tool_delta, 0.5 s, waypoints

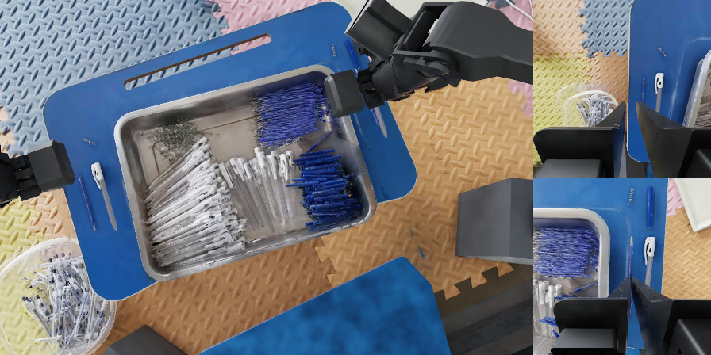R 169 684 260, -17 98 12, 94 13 31, 0. L -359 642 100, -5 99 13, 94 1 34, 13. Camera 761, 0 98 17, 100 0 0

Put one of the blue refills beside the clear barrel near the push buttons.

R490507562500500501499 L500500500500500500501
